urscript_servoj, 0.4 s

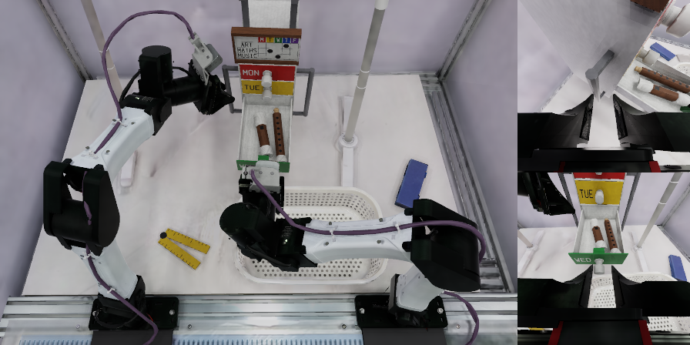R joints 76 92 55 13 81 22, 247 -1 218, 99 -9 -7, -9 -100 2, 36. L joints -13 101 82 -3 43 20, 465 90 249, 51 -81 -28, -86 -51 -6, 37. Camera -175 0 944, 51 2 -86, 0 -100 -2
servoj([1.3347, 1.6024, 0.9684, 0.2245, 1.4065, 0.3904]) # right
rq_move(152) # right
servoj([-0.2267, 1.7613, 1.4309, -0.0593, 0.7486, 0.3440]) # left
rq_move(149) # left

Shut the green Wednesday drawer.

servoj([1.3063, 1.6373, 0.9381, 0.3575, 1.3508, 0.3228]) # right
rq_move(151) # right
servoj([-0.2432, 1.8004, 1.4894, -0.0366, 0.7132, 0.3274]) # left
rq_move(148) # left
